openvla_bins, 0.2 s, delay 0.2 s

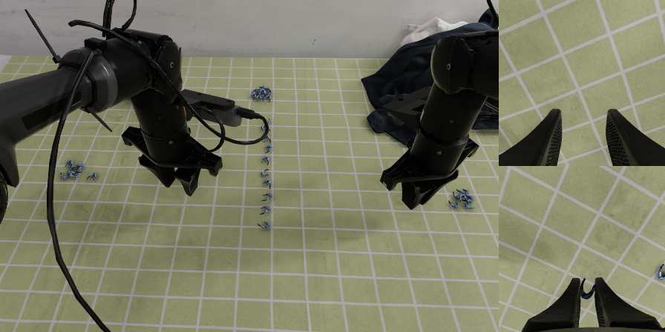R 238 44 598, 1 69 72, 90 -32 29, 12. L -101 23 612, 4 63 78, 90 31 -30, 31. Camera 525, -1 -68 -73

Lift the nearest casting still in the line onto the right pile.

148 126 132 127 133 133 0 149 135 127 128 136 135 80
